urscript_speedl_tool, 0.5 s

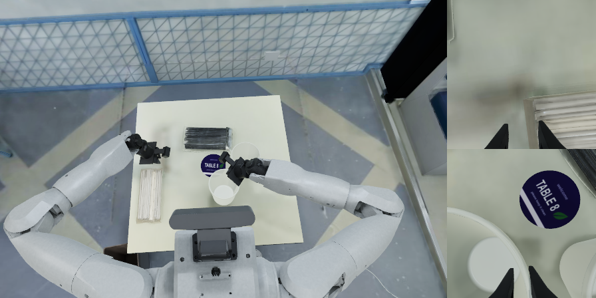R 11 1198 420, -49 84 24, 53 7 85, 12. L -312 1244 499, 31 95 0, -8 3 -100, 23. Camera 1386, -1 91 41, 100 1 0

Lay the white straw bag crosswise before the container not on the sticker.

speedl(in_tool([0.093, 0.039, 0.067, 0.04, -0.02, -0.07]), a=5) # right
rq_move(255) # right
speedl(in_tool([-0.019, 0.049, 0.003, -0.17, -0.03, 0.46]), a=5) # left
rq_move(187) # left
